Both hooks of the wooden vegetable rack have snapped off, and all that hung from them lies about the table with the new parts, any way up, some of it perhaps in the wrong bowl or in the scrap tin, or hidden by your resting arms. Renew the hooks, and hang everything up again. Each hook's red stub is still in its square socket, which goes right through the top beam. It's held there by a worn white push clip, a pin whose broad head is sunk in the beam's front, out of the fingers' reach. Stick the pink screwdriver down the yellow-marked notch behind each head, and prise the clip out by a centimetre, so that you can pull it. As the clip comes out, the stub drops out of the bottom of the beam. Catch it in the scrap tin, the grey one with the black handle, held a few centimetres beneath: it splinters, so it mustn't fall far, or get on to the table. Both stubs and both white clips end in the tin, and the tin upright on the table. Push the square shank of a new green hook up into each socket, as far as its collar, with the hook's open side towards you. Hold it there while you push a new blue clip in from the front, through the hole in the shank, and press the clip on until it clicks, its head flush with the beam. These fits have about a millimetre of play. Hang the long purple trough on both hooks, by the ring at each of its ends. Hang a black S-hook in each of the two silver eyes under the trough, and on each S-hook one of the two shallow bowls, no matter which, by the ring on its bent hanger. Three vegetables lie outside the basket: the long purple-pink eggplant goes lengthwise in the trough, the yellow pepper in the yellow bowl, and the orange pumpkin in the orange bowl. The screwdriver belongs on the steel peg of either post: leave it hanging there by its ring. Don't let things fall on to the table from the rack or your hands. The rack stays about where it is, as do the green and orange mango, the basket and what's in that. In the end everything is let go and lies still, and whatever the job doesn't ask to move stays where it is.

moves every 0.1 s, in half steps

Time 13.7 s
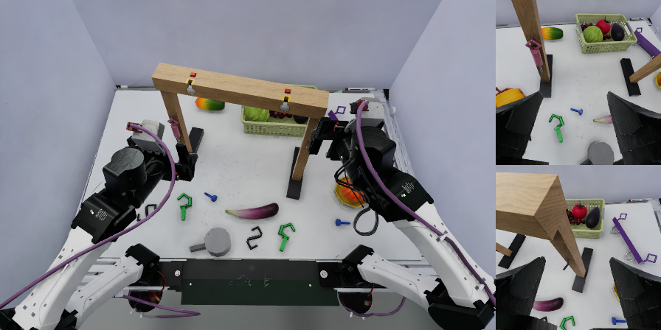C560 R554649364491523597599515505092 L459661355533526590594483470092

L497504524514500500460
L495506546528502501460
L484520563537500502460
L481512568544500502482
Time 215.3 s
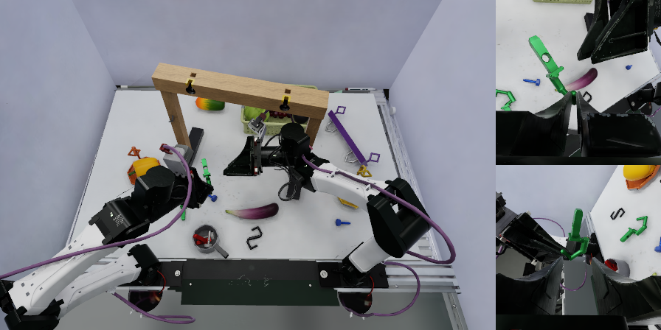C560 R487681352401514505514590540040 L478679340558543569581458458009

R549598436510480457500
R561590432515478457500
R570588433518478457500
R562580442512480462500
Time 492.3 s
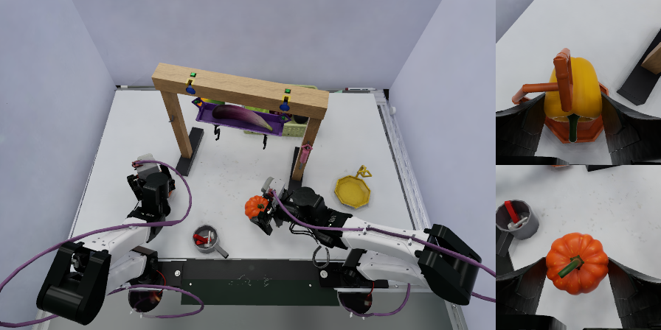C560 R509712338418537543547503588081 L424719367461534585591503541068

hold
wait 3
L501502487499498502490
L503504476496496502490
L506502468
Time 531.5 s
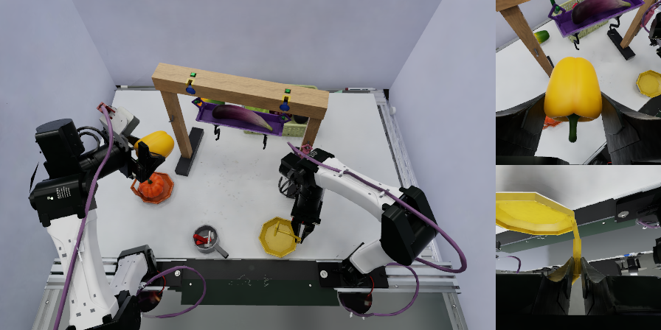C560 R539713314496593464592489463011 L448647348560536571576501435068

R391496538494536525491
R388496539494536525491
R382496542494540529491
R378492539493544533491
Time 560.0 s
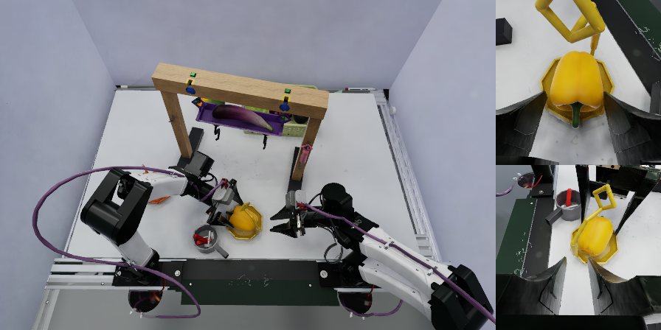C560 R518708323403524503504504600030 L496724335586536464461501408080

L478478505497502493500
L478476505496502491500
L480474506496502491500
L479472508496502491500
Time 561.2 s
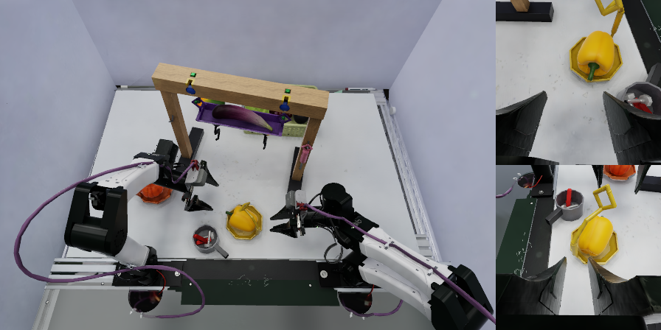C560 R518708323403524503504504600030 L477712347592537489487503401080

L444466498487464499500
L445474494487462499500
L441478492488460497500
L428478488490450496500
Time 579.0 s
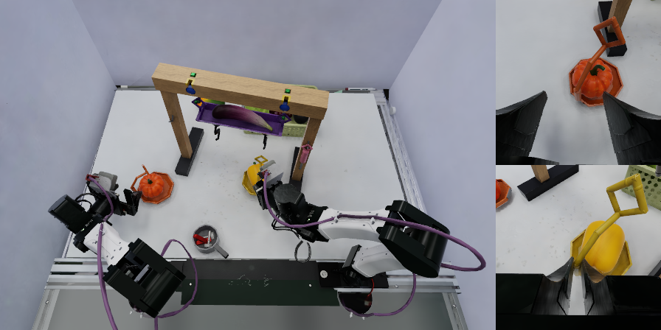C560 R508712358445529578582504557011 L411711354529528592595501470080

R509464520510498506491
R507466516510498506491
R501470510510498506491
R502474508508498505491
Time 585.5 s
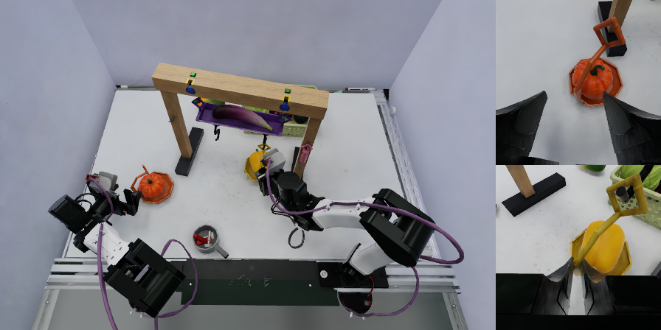C560 R510711370447523582584503554011 L411711354529528592595501470080

R503508499
R501506498
R501506498
R501506498
R501506498
R501506498
R501506498
R501506498
R501506498
R501504498
hold
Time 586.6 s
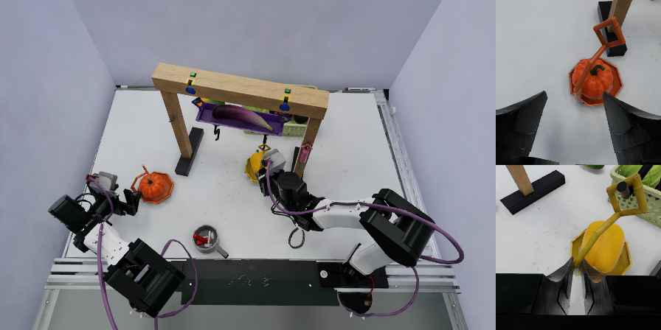C560 R510712370447524581584503554011 L411711354529528592595501470080

hold
hold
R500500500500500500514 L500500500500500500460
R500498500500500500512 L500500500500500500460
R516502479497502498511 L498500503501494498463
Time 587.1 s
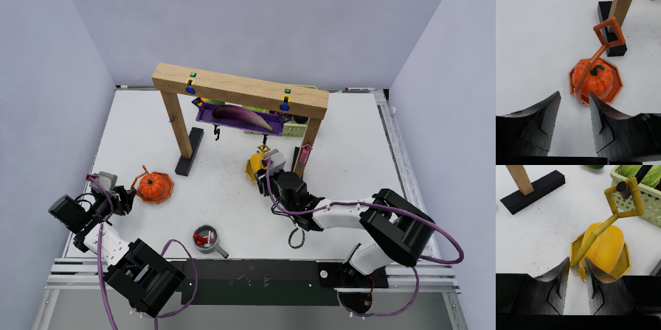C560 R511712370447524581584503554022 L411711354529528592595501470039

R531504458493504496500 L496502507501488498489
R541496443493504493500 L496506507504484498493
R541488438493504493500 L499506506504482498500
R531478439493504493500 L496506507506480499500
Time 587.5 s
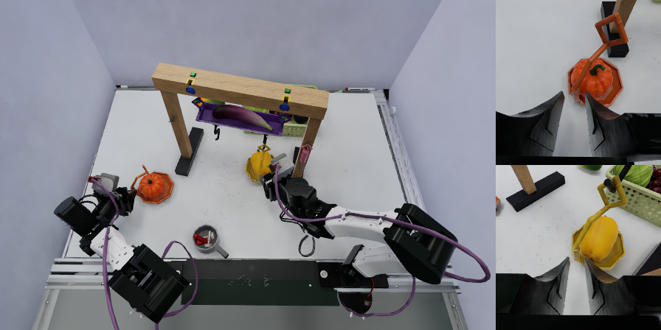C560 R515707363447523582584503553022 L412713354524527593597499475031

R528478440490506489500 L496504507506478499500
R528476440490506486500 L497506508504480498500
R528472440490506486500 L497506508504482498500
R529460443491508487500 L495504508504488498500
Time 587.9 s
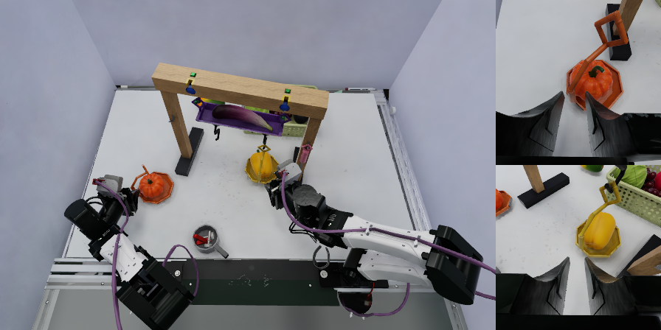C560 R518700354447524581584502554022 L413714354519525595598499481031

R528450447492508490500 L493504507503490499500
R523468463492508490500 L491498506503494502500
R521474471493506493500 L493500507
R516482475494504494500 L494502506
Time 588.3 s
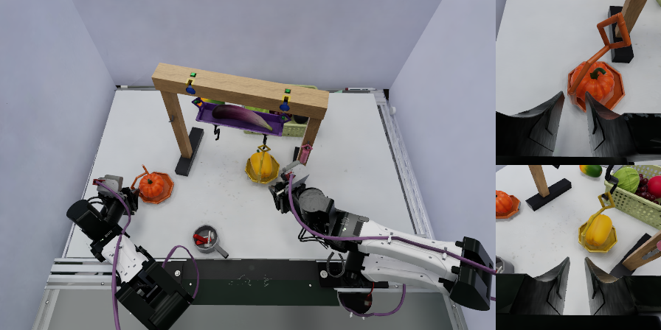C560 R521692348448525582584502553022 L413714355517524596598499483031

R510476473 L495504504
R505464477499502502500 L495504504
R504464482 L496504502
R504476486499502502500 L496504502
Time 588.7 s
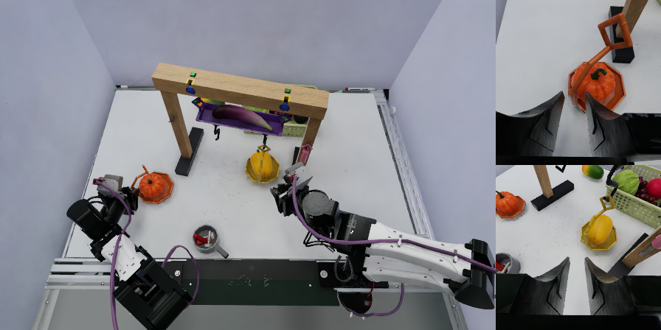C560 R521687344446524581584503555022 L412714355517524596598499483031

R504486490 L498504503
R503492495 L499506506
R501494498 L497506508
R499494497 L497508508
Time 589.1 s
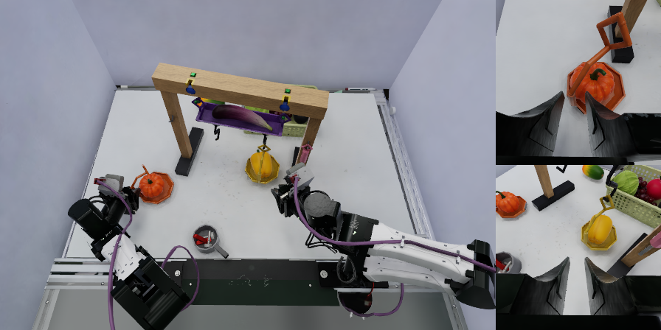C560 R521687344446524581584503555022 L413715356518524595598499482031

R499494497 L495506508
R499494497 L496504507
R499492497 L496504507
R499492497 L496504507
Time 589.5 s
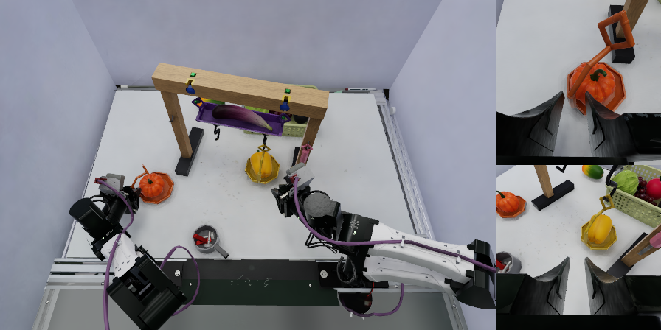C560 R522687344447524581584503554022 L413716357517524595598499482031

R498494499 L495504508
R498494499 L495504508
R498494499 L495504508
R498494499 L496502507
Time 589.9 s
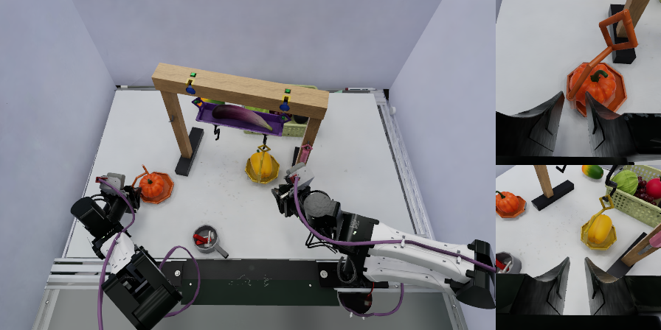C560 R522687344447524581584503554022 L413716357518525595598498482031

R498494499 L496504507
R498494499 L497506505
R498494499 L497504505
R498496499 L495502504
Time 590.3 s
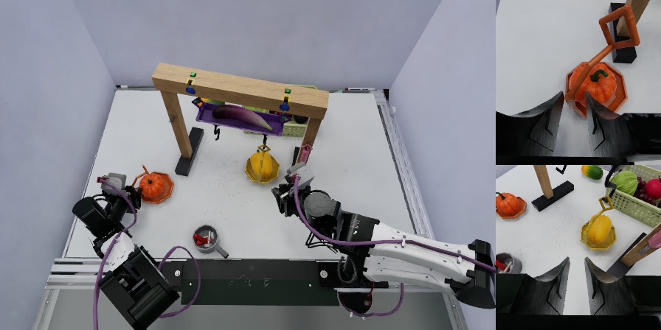C560 R522686343447524581584503554022 L413717358518525595598498482031

L495498504
L493498503
R500504500 L496500502
L496500502
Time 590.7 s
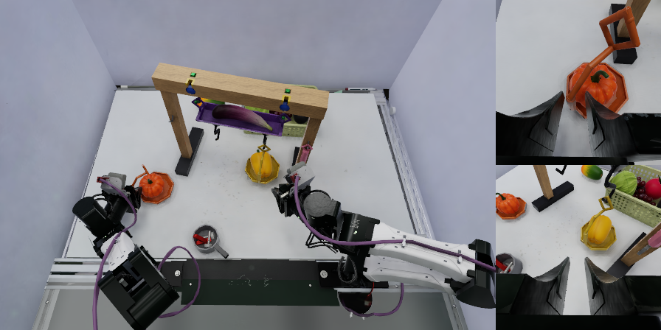C560 R522686343447524581584503554022 L413717358517524595598499482031

L496500502
L496500502
L496500502
hold
hold
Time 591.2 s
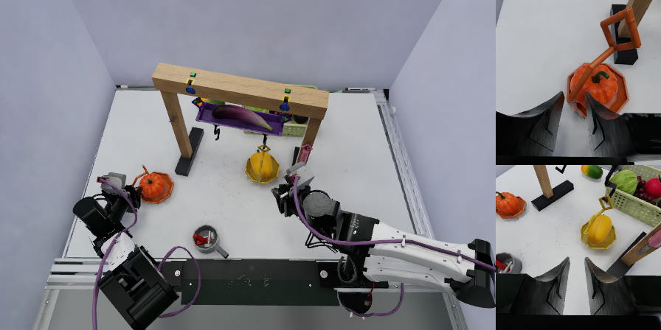C560 R522686343447524581584503554022 L413717358517524596599499483031

hold
hold
L500500500500500500470
L500500500498500499470
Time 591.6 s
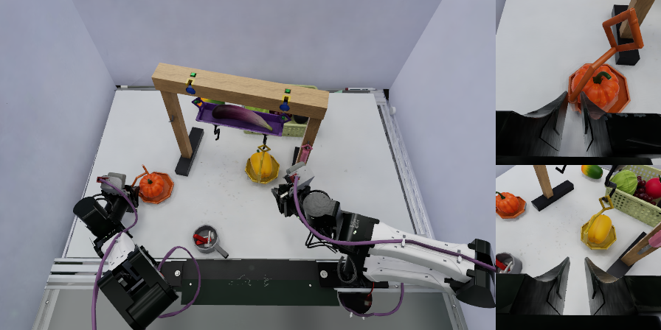C560 R522686343447524581584503554022 L413717358516524596599500484015

L501500498498500499482
L501500498498500499491
L501502498498500499491
L501502498498500499491
L500484500
L501466503
L502456501
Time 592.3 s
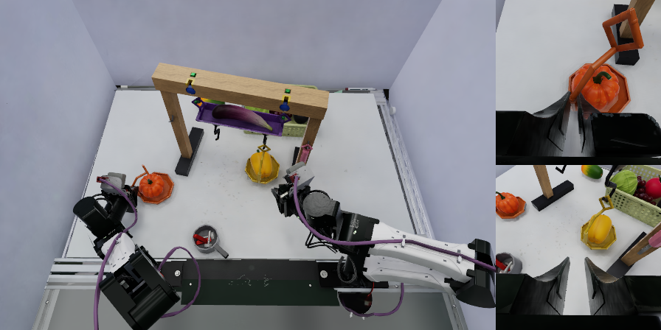C560 R522686343447524581584503554022 L413716358515525596599499485011

L501448503
L497438505503502502491
L497432505505502503491
L497446505
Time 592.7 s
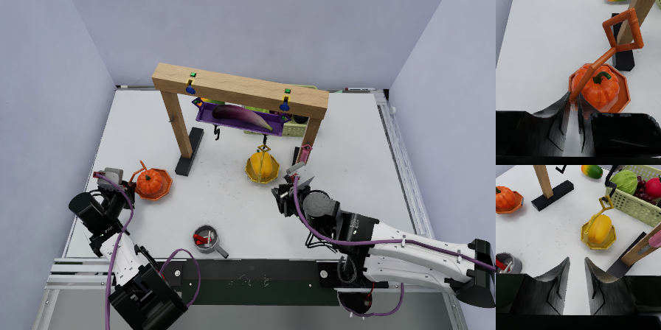C560 R522686343447524581584503554022 L413710359515524596599500485011

L498458503
L499478502
L503488499500502500491
L503492499500502500491
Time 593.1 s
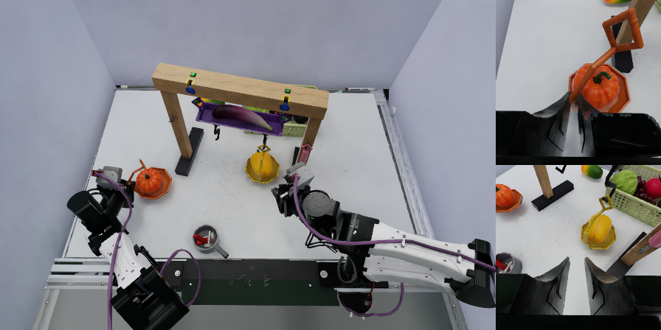C560 R522686343447524581584503554022 L413709358515524596599500485011

L503496499498502499491
L503496499
L503496499
L502496501
L502494501
L502494501
L500494500
L502494501
L502494501
L502494501
L500494500
L502494501
L502494501
L502494501
L500494500
L507482500495494497491
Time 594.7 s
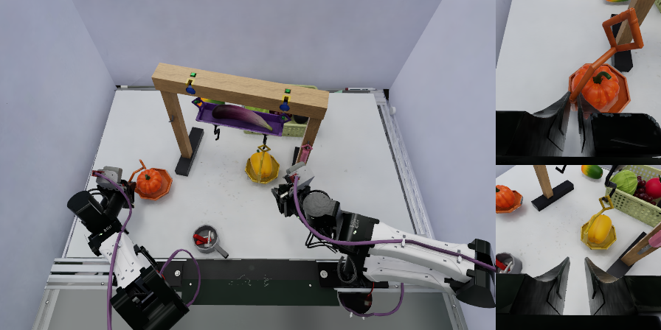C560 R522686343447524581584503554022 L413710358515525596599499485011

L513470501490484494491
L524454503493480496491
L524436508500476500491
L518444504503474502491
